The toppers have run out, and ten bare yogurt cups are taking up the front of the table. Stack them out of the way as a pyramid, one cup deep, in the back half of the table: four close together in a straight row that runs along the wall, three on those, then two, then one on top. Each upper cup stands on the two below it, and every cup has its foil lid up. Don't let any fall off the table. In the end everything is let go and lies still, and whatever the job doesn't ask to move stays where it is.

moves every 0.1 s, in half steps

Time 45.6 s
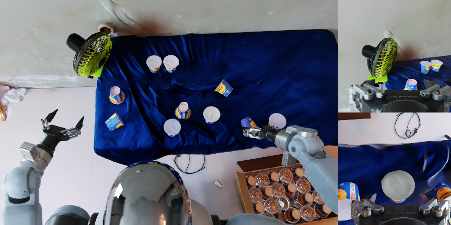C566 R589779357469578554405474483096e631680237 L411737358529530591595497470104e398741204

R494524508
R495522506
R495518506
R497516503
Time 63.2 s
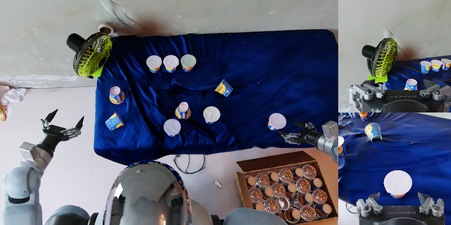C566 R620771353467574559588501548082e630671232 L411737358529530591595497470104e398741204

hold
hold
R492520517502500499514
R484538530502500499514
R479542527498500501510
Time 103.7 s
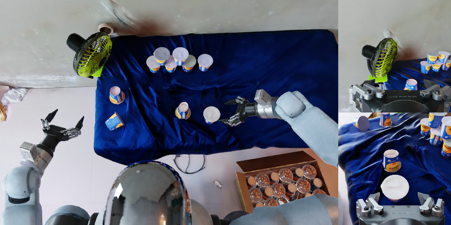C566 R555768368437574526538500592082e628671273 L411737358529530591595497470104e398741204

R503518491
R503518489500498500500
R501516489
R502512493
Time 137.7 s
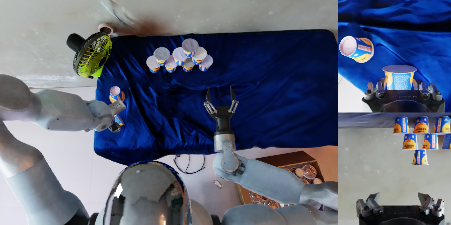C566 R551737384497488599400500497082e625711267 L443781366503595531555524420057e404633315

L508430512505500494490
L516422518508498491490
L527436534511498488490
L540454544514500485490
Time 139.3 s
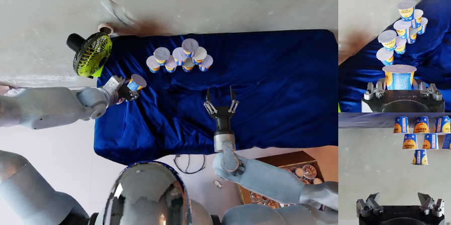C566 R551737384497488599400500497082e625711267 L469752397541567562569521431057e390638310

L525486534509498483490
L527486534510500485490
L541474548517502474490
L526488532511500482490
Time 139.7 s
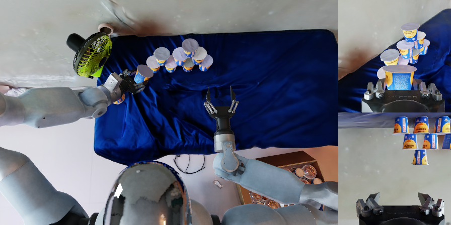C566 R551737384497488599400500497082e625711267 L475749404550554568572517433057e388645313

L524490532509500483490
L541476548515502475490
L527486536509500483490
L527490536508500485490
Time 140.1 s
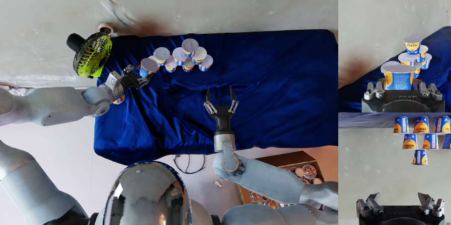C566 R551737384497488599400500497082e625711267 L481746412557541571574513434057e389653317

L541476548514502477490
L532486537511502482490e502548520
L528490540509502483490e504552520
L538480551512502478490
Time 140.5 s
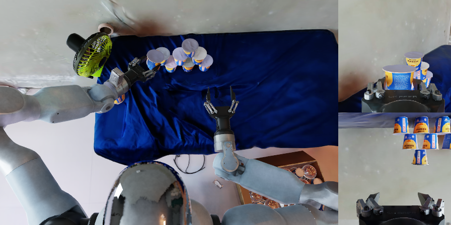C566 R551737384497488599400500497082e625711267 L488742420564526573574508433057e391662322

L534484544509502483490
L534490544508502485490
L538488551509502483490e517568522
L539492549509502483490e516574518
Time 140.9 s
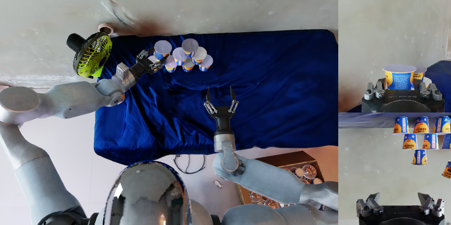C566 R551737384497488599400500497082e625711267 L496740429568513572573503431057e395672327

L517498530505500490490
L515504523504500493490
L518504526504500493490
L521510523503500495490e512550507
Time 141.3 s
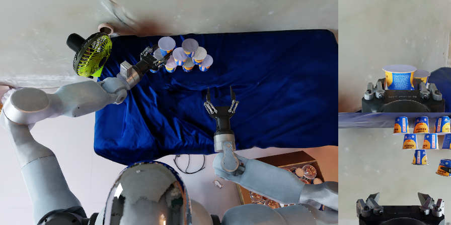C566 R551737384497488599400500497082e625711267 L501741434569508572572502431057e398680329

L514506521503500495490e504548501
L508508519500500494490
L508508514
L510502514503500497490
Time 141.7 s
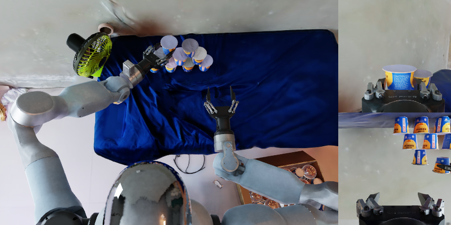C566 R551737384497488599400500497082e625711267 L503743437569505572572500431057e400686330

L510500514e506530500
L510504512501500496490e504532499
L503504512
L502502508
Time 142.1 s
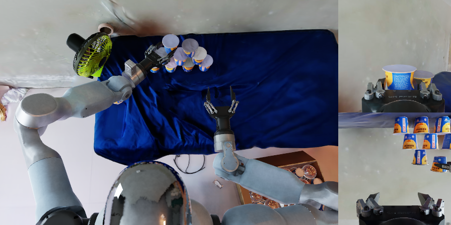C566 R551737384497488599400500497082e625711267 L504744439569503572572500431057e401690330

L501498504
hold
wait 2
L502510499
L504520499
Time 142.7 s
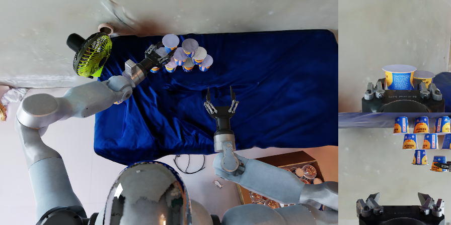C566 R551737384497488599400500497082e625711267 L504745439569503572572499431057e402691330

L504522499
L502518499
L500516500
L502516499
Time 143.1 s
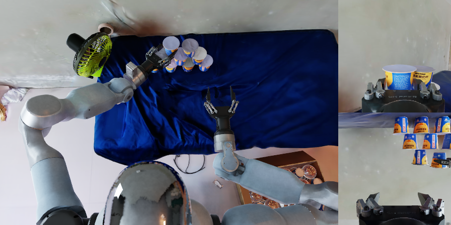C566 R551737384497488599400500497082e625711267 L505748439569503572572499431057e403694330

L504516499
L502516499e503520497
L501510498e499516498
L498506501
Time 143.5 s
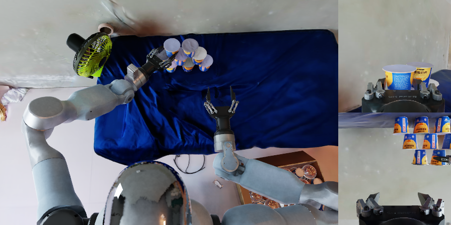C566 R551737384497488599400500497082e625711267 L506750439569503572572499431057e404696330

hold
hold
hold
hold
L498500501502500499525
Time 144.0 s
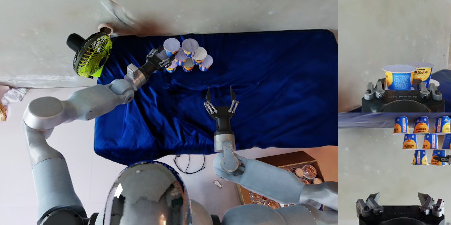C566 R551737384497488599400500497082e625711267 L505750439569503572572499431058e404696330

L498500501502500499525
L500500500500500500521
L501500498500500500507
hold
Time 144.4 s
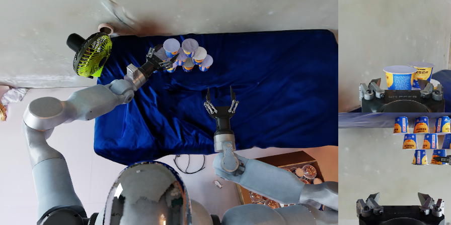C566 R551737384497488599400500497082e624711267 L505750439569502572572500431081e403697330

hold
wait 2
R478504502498496509500 L484498482
R455508503497492520500 L467496466
R449508503497490524500 L455492455
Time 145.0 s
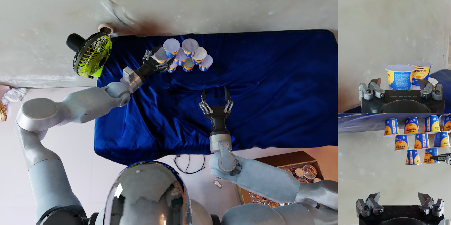C566 R545738384494489599401490493082e623714268 L500750435569502572572500431081e398695328

R455510503495490524500 L456484448
R464508504496492520500e486532496 L463484453
R470508503497494520500e485534490 L465478452
R473514502496494522500 L464472450e439488457
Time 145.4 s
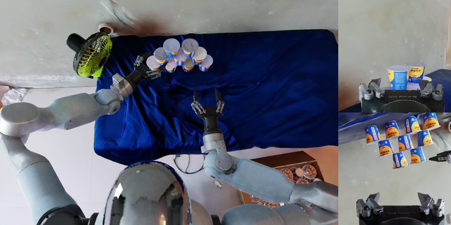C566 R536740384489491599404474487082e620720268 L492746425569502572572500431081e388690322

R471514502494492523500 L458466450e437490450
R484506503498496513500 L474480468
R484504501498496513500e489528483 L478480467
R477510500496494520500e484536475 L467472458
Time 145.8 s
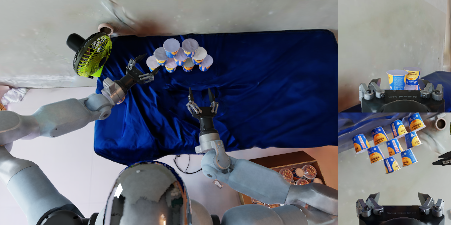C566 R531741385485492599409462483082e618724267 L485740417569502572572500431081e378688314

R477514500492494523500 L455470453
R488508501496496514500 L476484468
R486504502498496513500e487526479 L478482467e467500460
R480510502493494519500e481536472 L466478456e456498442
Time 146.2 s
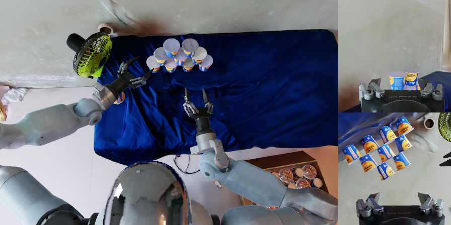C566 R526743385481494598416449481082e616729264 L477735410569502572572500431081e370685305

R479514500492494521500 L454472451
R490506501498496513500 L477484465
R488506501496496514500e482530474 L477482465
R484512503493496519500e475540466 L467482453
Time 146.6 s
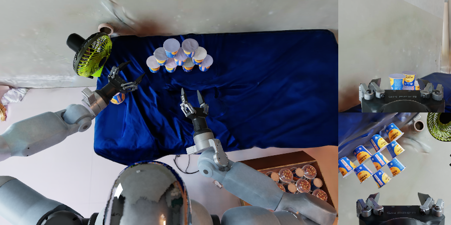C566 R522745385478495597424438480082e613734260 L470731402569502572572500431081e363683294

R482512501492496523500 L454476451
R490510501494496514500 L475486466
R490504501496496514500e479528473 L475486466
R484508503493496519500e468538463 L466484454
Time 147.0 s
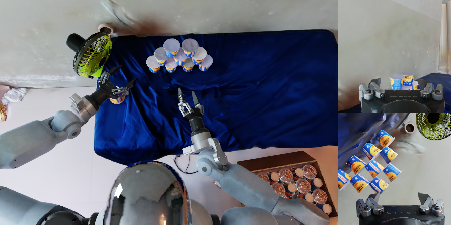C566 R518746385474497597434428480082e609740256 L463727394569502572572500431081e358681282

R484514501490496522500 L452480450
R492508502495496512500 L475488466
R490506501495496512500e476524476 L475490466
R484512501491496519500e466534468 L463488453
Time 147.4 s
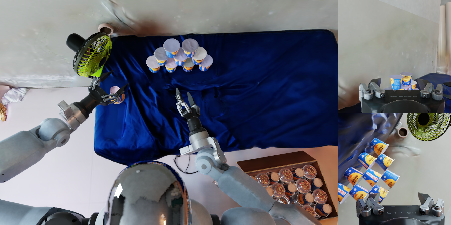C566 R514748385471498596444419481082e604744252 L455723386569502572572500431081e354681269

R484512501490496524500 L449486448
R492508502493498512500 L473492466
R486510502491496517500 L495498489
R471512502486492529500e467526481 L503502497
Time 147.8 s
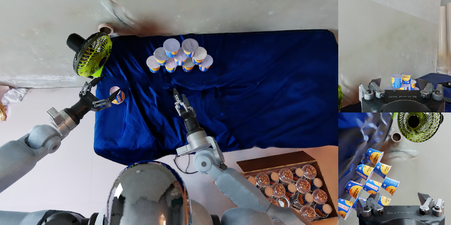C566 R510750385467500594458410486082e600748250 L450721380569502572572500431081e352681259

R469514501484490532500e462530478 L501504498
R473516502485492534500
R476516503484494532500
R471518502480492531500
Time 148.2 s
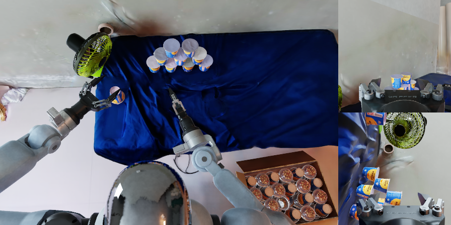C566 R503753385460503592482402496082e593753247 L450721380569502572572500431081e352681259

R471516502480492531500
R473514502482494532500
R473516502482494530500
R471518502479494529500
